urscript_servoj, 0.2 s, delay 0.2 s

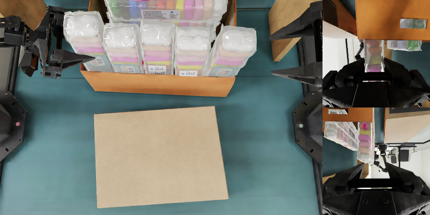R joints -43 -52 44 41 55 129, 80 -225 308, 6 84 -54, -100 6 -2, 64. L joints 47 -24 55 -89 40 -68, 146 152 204, 3 -91 -41, 100 3 1, 39. Camera -157 -17 795, 27 1 -96, 1 -100 -1
servoj([-0.7539, -0.9073, 0.7708, 0.7116, 0.9653, 2.2450]) # right
rq_move(2) # right
servoj([0.8240, -0.4113, 0.9671, -1.5582, 0.6986, -1.1893]) # left
rq_move(98) # left

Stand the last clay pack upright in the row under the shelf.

rq_move(1) # right
servoj([0.7917, -0.3958, 0.9954, -1.6109, 0.6679, -1.1359]) # left
rq_move(255) # left
